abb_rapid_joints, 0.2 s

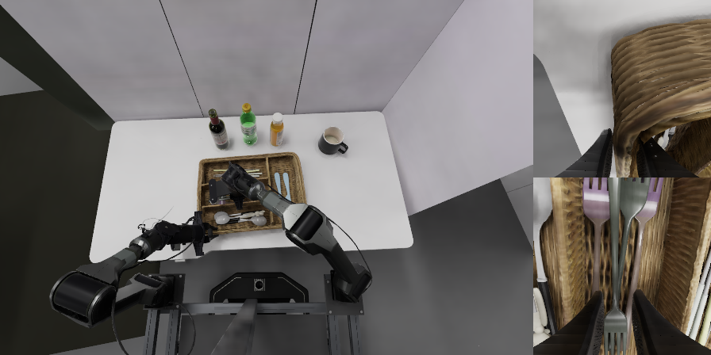R joints 51 133 -109 -2 67 -48, 315 57 72, 6 6 -100, 99 13 6, 19. L joints -21 81 -19 -68 28 -52, 175 140 68, 15 -52 -84, 99 7 13, 17. Camera 29 -39 1012, 35 -1 -94, -2 -100 1
T_ROB_R: MoveAbsJ [50.6,133.2,-108.8,-2.1,67.1,-47.7], vmax, fine, tool0;
T_ROB_R: g_MoveTo 19.3;
T_ROB_L: MoveAbsJ [-21.5,80.6,-19.4,-67.7,28.1,-51.5], vmax, fine, tool0;
T_ROB_L: g_MoveTo 16.9;

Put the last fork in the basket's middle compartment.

T_ROB_R: MoveAbsJ [49.4,126.7,-105.2,-1.9,67.5,-47.0], vmax, fine, tool0;
T_ROB_R: g_MoveTo 20.3;
T_ROB_L: g_MoveTo 7.5;
